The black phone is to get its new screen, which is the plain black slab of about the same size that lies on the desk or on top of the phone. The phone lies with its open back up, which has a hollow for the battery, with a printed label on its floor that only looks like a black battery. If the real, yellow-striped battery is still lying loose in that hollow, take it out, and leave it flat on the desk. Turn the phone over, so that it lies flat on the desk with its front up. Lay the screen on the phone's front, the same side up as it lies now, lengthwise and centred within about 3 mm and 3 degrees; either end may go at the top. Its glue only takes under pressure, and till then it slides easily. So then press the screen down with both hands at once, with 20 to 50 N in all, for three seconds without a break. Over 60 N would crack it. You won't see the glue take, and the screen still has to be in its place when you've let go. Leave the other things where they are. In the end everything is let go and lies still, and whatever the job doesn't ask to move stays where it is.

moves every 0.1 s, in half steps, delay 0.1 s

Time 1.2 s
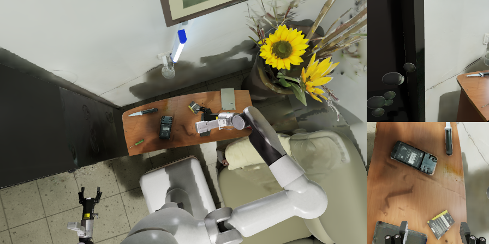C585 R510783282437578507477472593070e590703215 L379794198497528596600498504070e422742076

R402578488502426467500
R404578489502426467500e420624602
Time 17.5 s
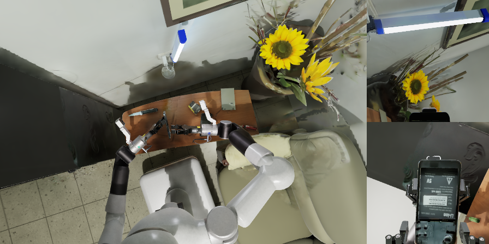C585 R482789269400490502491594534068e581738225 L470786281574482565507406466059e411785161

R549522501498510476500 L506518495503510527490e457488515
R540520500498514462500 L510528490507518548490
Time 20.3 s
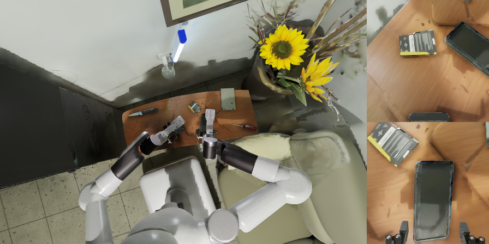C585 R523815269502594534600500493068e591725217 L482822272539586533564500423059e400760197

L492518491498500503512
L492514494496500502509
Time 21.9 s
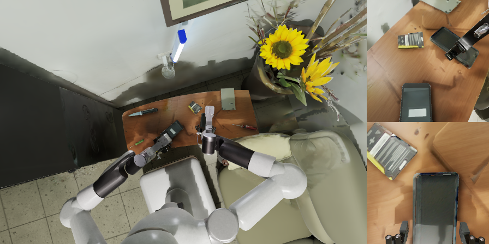C585 R523824274502594534600500492068e587728221 L470807252550576543565500424027e376760177

L481476461507502490486
L492490484502500497495e478482486
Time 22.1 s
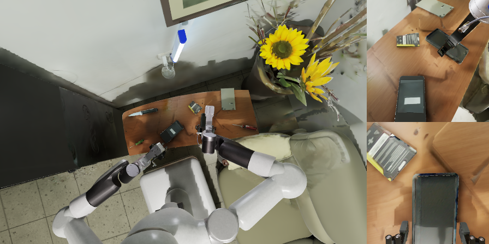C585 R523824275502594534600500492068e587728222 L467804248552573544565500424014e371759172

R500502500501500498474 L501492496e490486503
R500502500501500498474 L502492501
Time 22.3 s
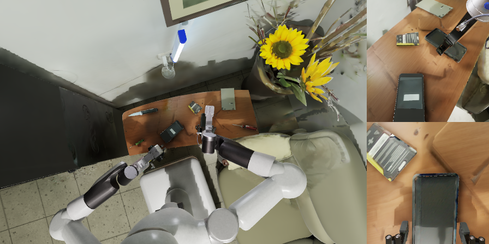C585 R523824275503594535600500492064e587728222 L467804247552573545565500424013e370758171

R500502497500500500483 L504494501
R500502497500500500488 L504494501
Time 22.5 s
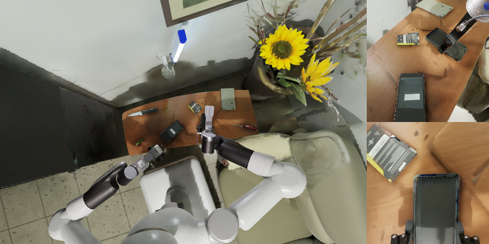C585 R523824275503594535600500492056e587728222 L467804247552573545565500424013e370758171

R501502498498500499488 L504494501
R501502498498500499488 L504494501
L503496500
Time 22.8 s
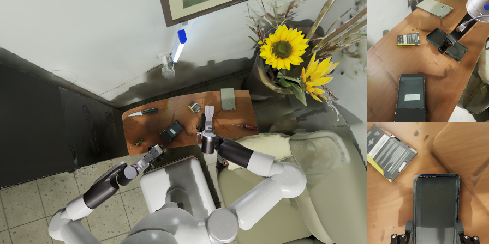C585 R523824275503594535600500492056e587728222 L467804247552573545565500424013e370758171

L503496500
hold
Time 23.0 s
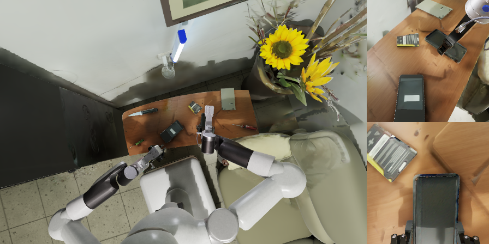C585 R523824275503594535600500492056e587728222 L468803247552572545565500424013e370758171

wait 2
R501492498
R501486498
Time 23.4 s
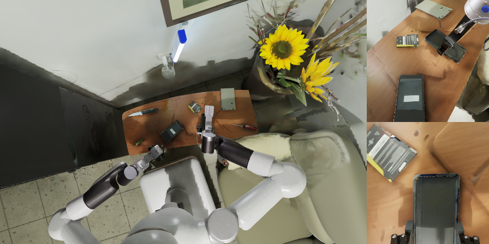C585 R523824274503594534600499492056e587728222 L468803247553572545565500424013e370758171

R499466502502498501490
R496450505502496501490
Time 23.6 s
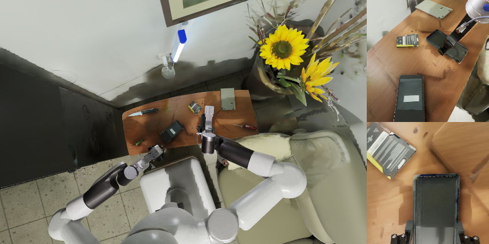C585 R523821274503594534600499493056e588727221 L468803247553572545565500424013e370758171

R491462506502478501490
R484478505502462501490
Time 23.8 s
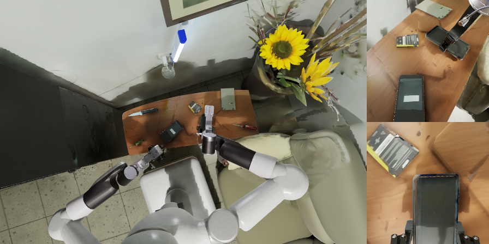C585 R522818274501594534600500497056e589726220 L468803247553572545565500424013e370758171

R482488501503444500490
R476492502503430500490
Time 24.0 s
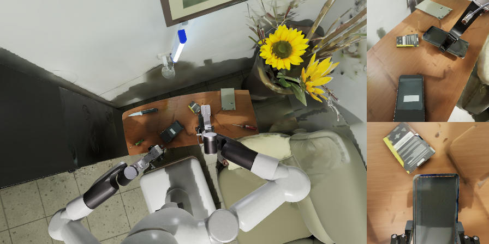C585 R519816274493594534598500522056e590725218 L468803247553572545565500424013e370758171

R476496499500428500490
R478496503500428500490
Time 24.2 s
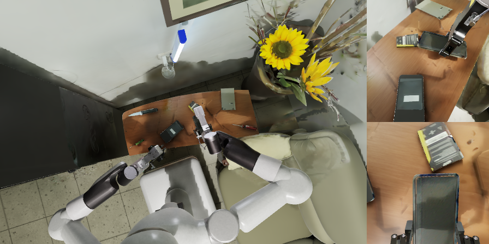C585 R517816273486594531591500542056e591724217 L468803247553572545565500424013e370758171

R478496503501426498490
R478496503501426498490
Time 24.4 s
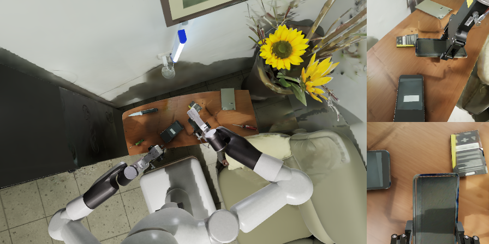C585 R513816273476594524570500571056e591724218 L468803247553572545565500424013e370758171

R473496503500426500490
R473496503502426501490
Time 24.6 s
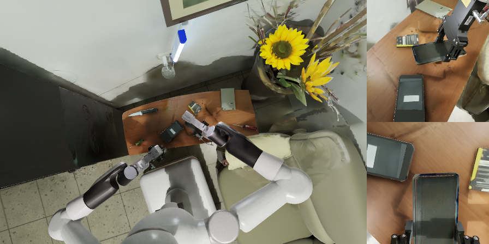C585 R511816272471594518554500584056e590723219 L468803247553572545565500424013e370758171

R470494503502424501490
R470494503501424498490
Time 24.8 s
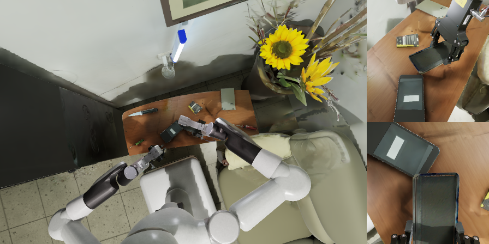C585 R508816272466594507521501598056e587723222 L468803247553572545565500424013e370758171

R469494505503424500490
R469496505502424501490
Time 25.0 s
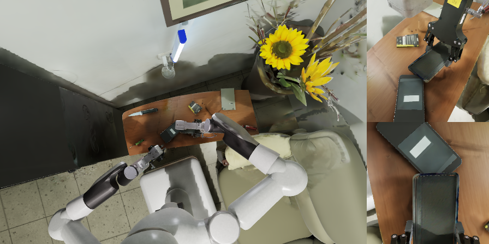C585 R505816271466594499499501600056e584722226 L468803247553572545565500424013e370758171

R472496504501424498490
R472496504503426500490e447508545
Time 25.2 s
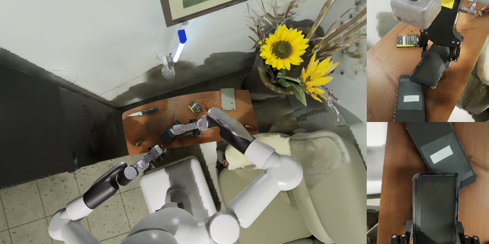C585 R503816271467594489471501596056e580722230 L468803247553572545565500424013e370758171

R475496504502442501490e457508535
R479500502500458500490
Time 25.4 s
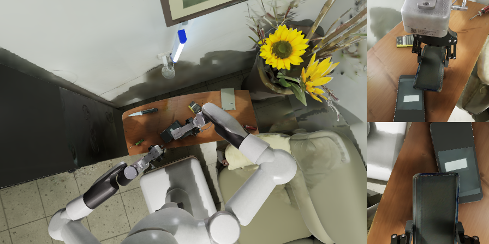C585 R500816271471594482448500585056e575722235 L468803247553572545565500424013e370758171

R489500502501476498490
R494498505502492501490
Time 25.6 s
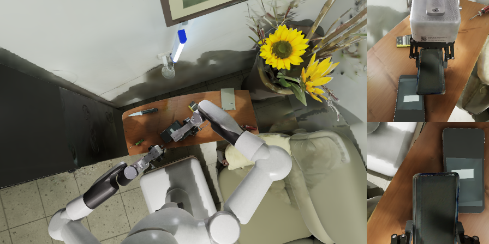C585 R498816271474594478436500577056e571723237 L468803247553572545565500424013e370758171

R499498504
hold
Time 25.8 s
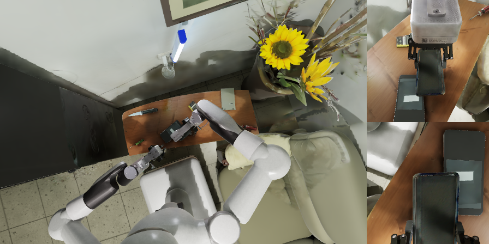C585 R498816271474594478436500576056e571723238 L468803247553572545565500424013e370758171

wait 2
R490500500
R481500499
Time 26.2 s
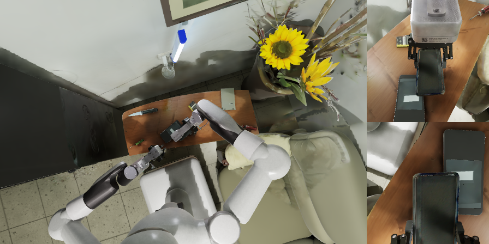C585 R498816271474594478436500576056e570723238 L468803247553572545565500424013e370758171

R446506493
R414510489
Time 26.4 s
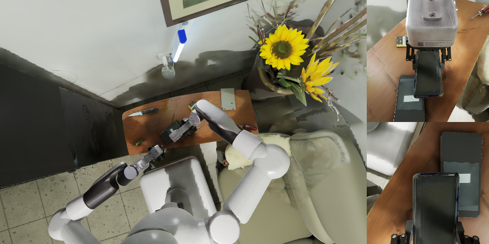C585 R494816271474594479436500577056e568724240 L468803247553572545565500424013e370758171

R412512485500496500490
R425514487
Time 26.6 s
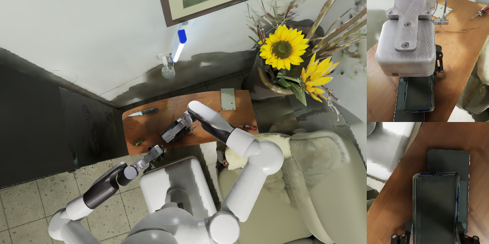C585 R487817270474594479436500576056e564724242 L468803247553572545565500424013e370758171

R456516492
R481516496e478498509
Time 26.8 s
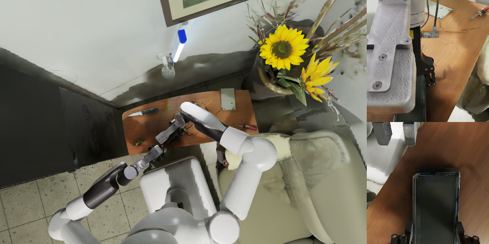C585 R480819269474594479435499576056e559725244 L468803247553572545565500424013e370758171

R496516499e489496505
R500510500
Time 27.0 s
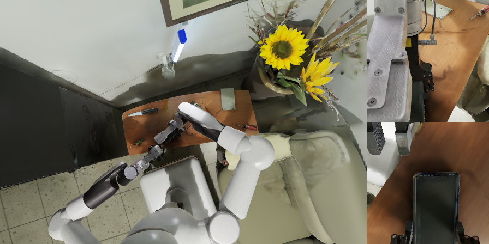C585 R479821268474594478435500576056e557726245 L468803247553572545565500424013e370758171

R500504500
hold
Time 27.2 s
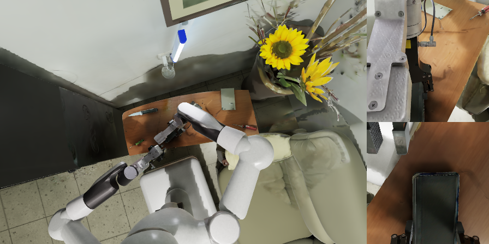C585 R479821269474594478435500576056e557725245 L468803247553572545565500424013e370758171

hold
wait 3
R500502500500500500514
